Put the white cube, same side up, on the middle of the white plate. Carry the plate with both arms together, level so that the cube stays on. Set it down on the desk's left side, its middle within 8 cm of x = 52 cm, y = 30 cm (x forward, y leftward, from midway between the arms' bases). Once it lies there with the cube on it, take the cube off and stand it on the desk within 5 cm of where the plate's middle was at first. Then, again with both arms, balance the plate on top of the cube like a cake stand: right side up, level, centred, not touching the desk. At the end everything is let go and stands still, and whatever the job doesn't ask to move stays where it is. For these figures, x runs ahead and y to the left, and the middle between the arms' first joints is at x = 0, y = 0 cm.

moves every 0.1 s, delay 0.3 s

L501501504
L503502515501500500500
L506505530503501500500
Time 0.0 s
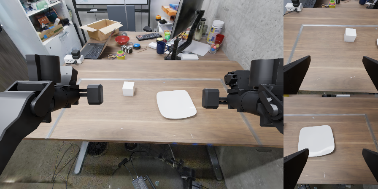C547 R571593333504565576600499496087 L446589337503562578600499497087

L510509544504501501500
L514515555505501501500
L518521562505502501500
L523528566506502500500
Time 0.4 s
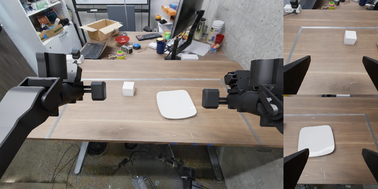C547 R571593333504565576600499496086 L448591345503561580600499496087

L527536566506502500500
L530542563507502500500
L531546557506502500500
L532548549506502500500
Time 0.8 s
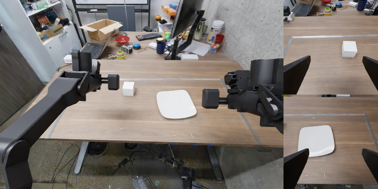C547 R571593333504565576600499496086 L456602369505555583600501494087

L531548541506502499500
L527546532505501499500
L523539523505501499500
L517529515504501500500
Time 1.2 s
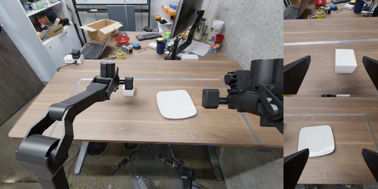C547 R571593333504565576600499496086 L469622391507549587600501491087

L510517509
L504506504
hold
hold
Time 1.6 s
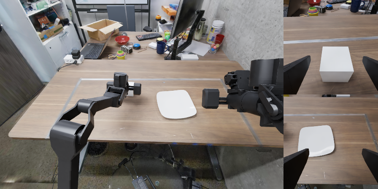C547 R571593333504565576600499496086 L478637399509544589599501489087

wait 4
L500505502
L500510505
L500514506
L500513505
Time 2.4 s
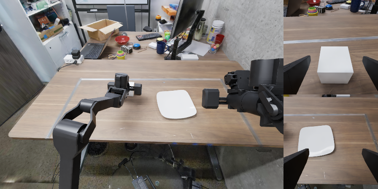C547 R571593333504565576600499496086 L478638400509543590599501489087

L501512505
L500512506
L501514506
L500510505
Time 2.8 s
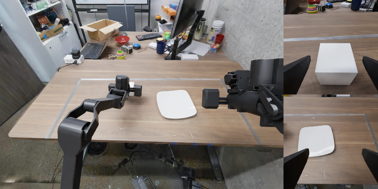C547 R571593333504565576600499496086 L478643402509543590599501490087

L500510504
L500509505
L501509504
L501508503
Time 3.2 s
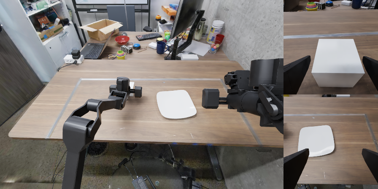C547 R571593333504565576600499496086 L478647404509543590599501490087

L501506502
L501503502
L500502502500500500467
L500502501500500500467
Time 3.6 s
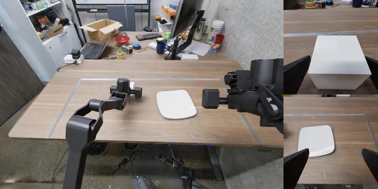C547 R571593333504565576600499496086 L478650405509543590599501490087

L500502500500500500482
L500501500500500500493
L502497498500500500493
L505492497500500500493
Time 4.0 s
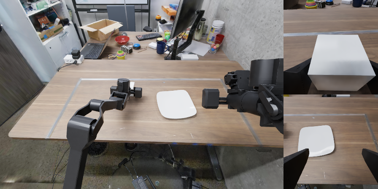C547 R571593333504565576600499496086 L478651406509543590599501490062

L509487496
L510481496
L510480496
L511479495
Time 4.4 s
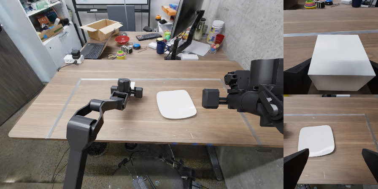C547 R571593333504565576600499496086 L479651405509543590599501490062

L510482495
L509483496
L505491498
L502496500
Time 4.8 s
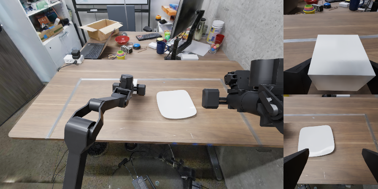C547 R571593333504565576600499496086 L484642403509543590599502490062

hold
hold
hold
hold
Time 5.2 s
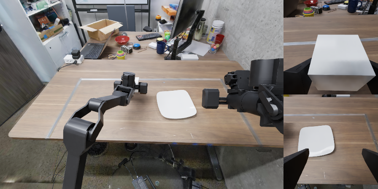C547 R571593333504565576600499496086 L486639403509543590599502489062

hold
L509500499500503500490
L536502495499513500490
L568505488498525501490
L595505477499536501490
L606505466500541501490
L606503456501542500490
L593502451501538500490
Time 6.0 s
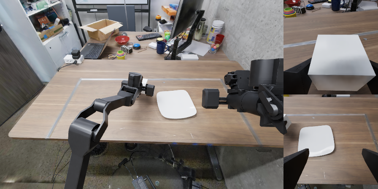C547 R571593333504565576600499496086 L504640400529545585595501468061

L571501456501530499490
L544500470501520499490
L517500488501508500490
L503500498
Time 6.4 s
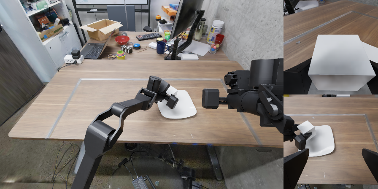C547 R571593333504565576600499496086 L543641382569544558564501423061

hold
hold
hold
hold
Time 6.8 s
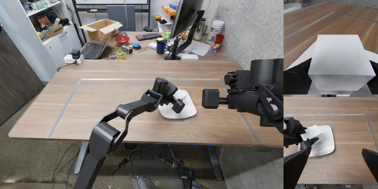C547 R571593333504565576600499496086 L551642377575543550555501416061

L500503499
L500506500
L500511501
L500513501
L500513501
L500511501
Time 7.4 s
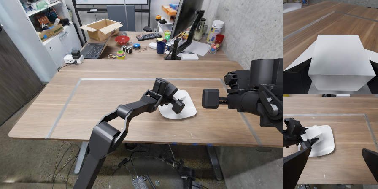C547 R571593333504565576600499496086 L551642377575543550555501416061

L500508500
L499507500
L500506500
L500503500
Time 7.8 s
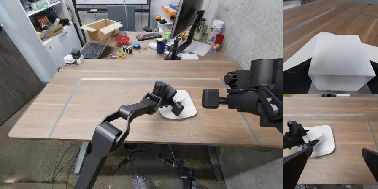C547 R571593333504565576600499496086 L551647377575543550555501416061

L500503500500500500525
L500503500500500500525
L497497498500500500518
L495492496
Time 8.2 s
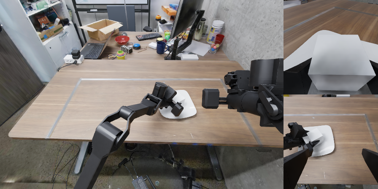C547 R571593333504565576600499496086 L551649377575543550555501416065

L496491497
L496490497
L495489496
L494488496
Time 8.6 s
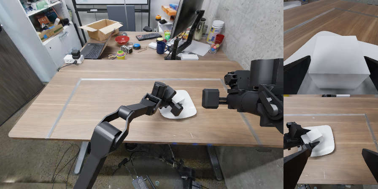C547 R571593333504565576600499496086 L550647377575543550555501416086

L495488496
L495491496
L496493498
L497494498
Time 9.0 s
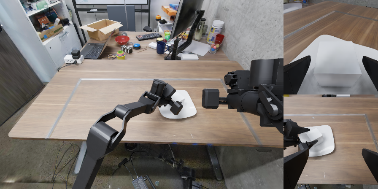C547 R571593333504565576600499496086 L548642376575543550555501416086

L497493498
L496493498
L497494498
L497495498
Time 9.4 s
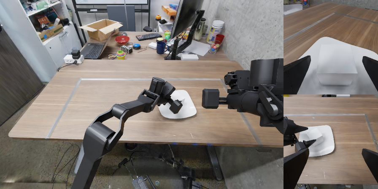C547 R571593333504565576600499496086 L547639375575543550555501416086

L498495498
L497496498
L498497498
L498498499
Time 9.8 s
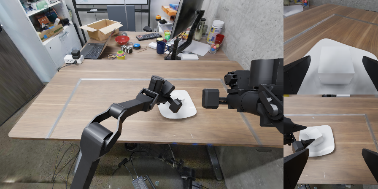C547 R571593333504565576600499496086 L546636374575543550555501416086

L498497499
L498497499
L498496498
L498498499
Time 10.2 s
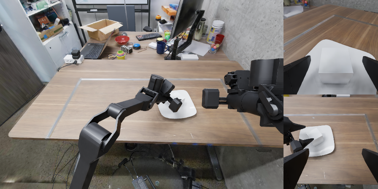C547 R571593333504565576600499496086 L545634374575543550555501416086

R500500500500500500460 L499498498
R500500500500500500460 L498498499
R500500500500500500461 L498497498
R500500500500500500483 L498496499
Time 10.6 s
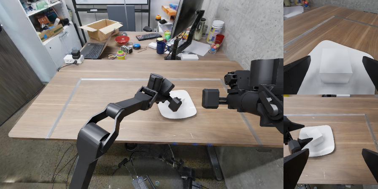C547 R571593333504565576600499496079 L544633373575543550555501416086

R500500500500500500505 L499498499499500500460
L499498499500500500460
L499499500500500500462
L500500499500500501484
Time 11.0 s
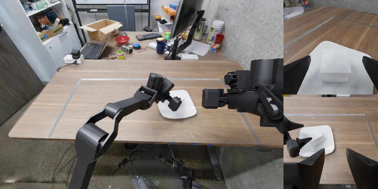C547 R571593333504565576600499496034 L544631373575543550555501416086

L500500500500500500505
hold
hold
L500502500
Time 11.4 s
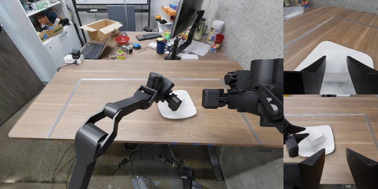C547 R571593333504565576600499496033 L544631373575543550554501416034

hold
L498503503497498500500
L492508511492492499500
L485513521486485497500
L477518529481478496500
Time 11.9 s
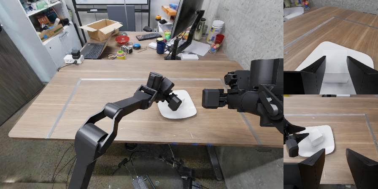C547 R571593333504565576600499496033 L544631373576543550555501416034

L472522532478474494500
L468523533478471493500
L467523530479471493500
L469521525482474494500
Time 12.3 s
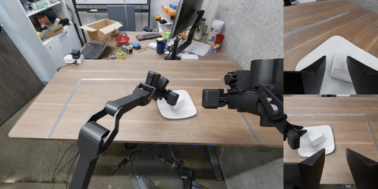C547 R571593333504565576600499496033 L537636381565551556572483432034

L475516519487479495500
L484510511492487497500
L493504504497494498500
hold
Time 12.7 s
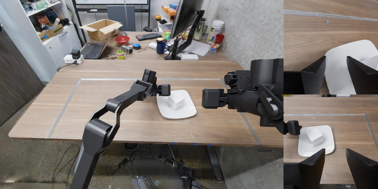C547 R571593333504565576600499496033 L526644392548561563587464467034

hold
hold
hold
hold
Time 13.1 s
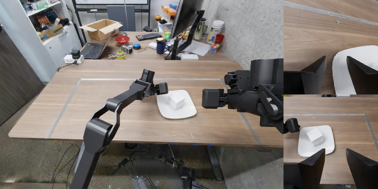C547 R571593333504565576600499496033 L522646394543564564589460480034

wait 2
R500503504499500501500
R500512514498500504500
R501526526496501508500
R502540536493501511500
R504551541491502514500
R506560542491503516500
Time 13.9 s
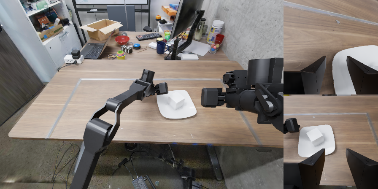C547 R571596337502567575600502496033 L522646394543564564589460480034

R509566539491504518500
R510569533491504518500
R509566525491504517500
R508558517492504514500
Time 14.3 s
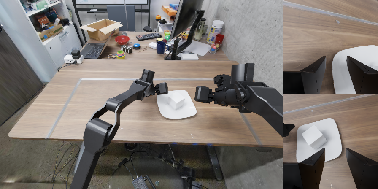C547 R573614351492573567598518492033 L522646394543564564589460480034

R507546511494503511500
R504528506497502507500
R501511502499501503500
hold
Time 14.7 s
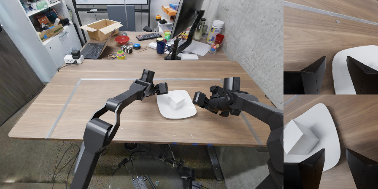C547 R577643361477578558590540481033 L522646394543564564589460480034

hold
hold
hold
R498505501 L502505500
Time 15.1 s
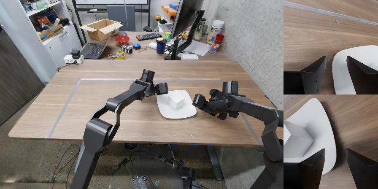C547 R578648362475578557588543480033 L522646394543564564589460480034

R494510501 L506510499
R492512502 L506515499
R495508501 L503511499
R496507501 L503509499
R496509501 L503510500
R495509501 L504511500
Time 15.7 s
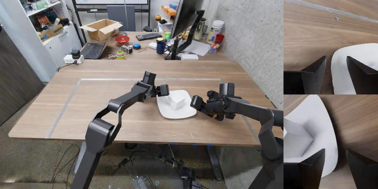C547 R576651363475578557588543480033 L524650394543564564589460479034

R497507501 L503510499
R498505501 L502506500
R498504501 L502504500
R499502500500500500472 L501503500499500500472
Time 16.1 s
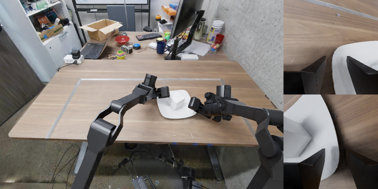C547 R574654363475578557588543480033 L525653394543564564589460479034

R499502500500499500472 L500503500499500500471
R500501500500500500488 L500502500500500500487
R500501500500500500493 L499502500500500501493
R500501500499500500493 L500502500500500501493
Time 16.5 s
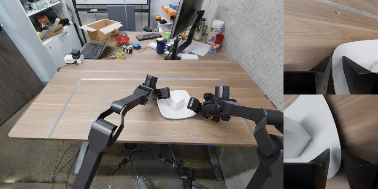C547 R573655363475578557588543480019 L526654393543564564589460479019

R500502499499500500493 L500501500500500500493
R497498500 L497498499
R495496499500499500490 L494496499500499501490
R488488499500497500490 L485487498500498501490
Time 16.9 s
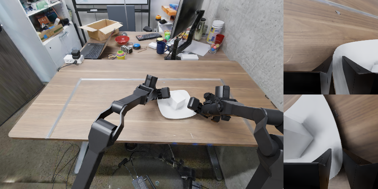C547 R573655363474578557587545480013 L526654393543564563589460480013

R482479500500497500490 L479479496500497500490
R483479502500497499490 L480480497500497500490
R488485501 L486485498
R494493500 L493494499
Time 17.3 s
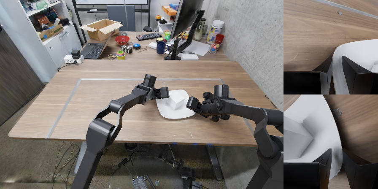C547 R570653363473578556587545480013 L522652392542565563590460481013

R498497500 L497497500
hold
hold
hold
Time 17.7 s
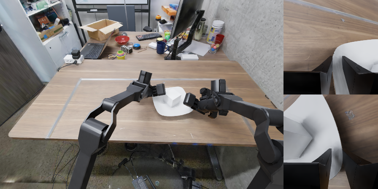C547 R566648363472578555588544482013 L517647392541565564590460483013

R497499500501499500490 L495500500501499500490
R492500500 L491500499501498500490
R490500501500498500490 L487501498
R488501501 L486501498500498500490
R487501501500498500490 L485502497500497500490
R487501500500498500490 L485502497
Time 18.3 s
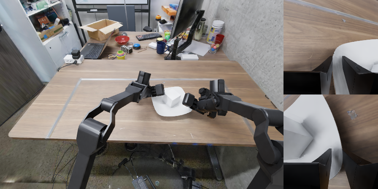C547 R565648363472578556588544483013 L516647391541564565590460484013

R488501500500498500490 L485501497500498500490
R487501500500498500490 L485501498500497500490
R487501500500498500490 L485501498
R487502500499498500490 L485501498500498501490
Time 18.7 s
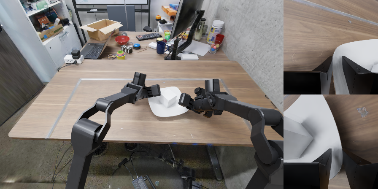C547 R559647364470578555589544486013 L510647390539564566590460486013

R487502501499498501490 L484501498500497500490
R487502501500498500490 L485501497
R487501501500498500490 L484501498500498500490
R487501500500498500490 L484501498500498501490
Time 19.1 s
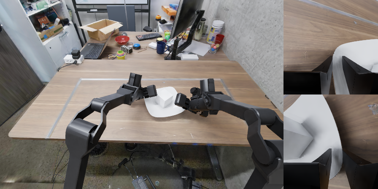C547 R554648364469578554589544488013 L504647389537564567591460489013

R487501500500498500490 L485502497500498501490
R488501500500498500490 L485501497500498500490
R487501501500498500490 L485501497500497500490
R486501501499498500490 L484501498
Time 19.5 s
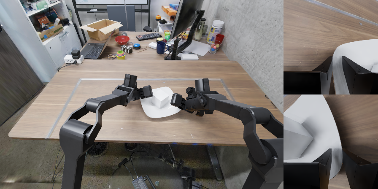C547 R549648364467578553589544491013 L498647388535564568591460492013

R487501501499498500490 L484500498500498500490
R487501501500498501490 L485500498500498500490
R487501500500498500490 L485500497501498500490
R487502500 L485500497501497501490
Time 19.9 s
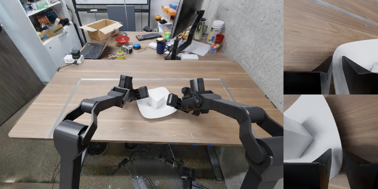C547 R544648365466578552590544493013 L492648387533565569591460494013

R488501501500498500490 L485502497
R488501501 L485501498500498500490
R487501500500498500490 L485501498
R486501500500498500490 L485501498500498500490
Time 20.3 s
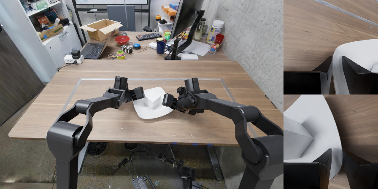C547 R539648365465578551590543496013 L487648386531564570591460496013

R486501501500498500490 L484501497500497501490
R487502501500497500490 L485500497
R487501501 L485500497500498500490
R488501500499498500490 L485501498500497500490
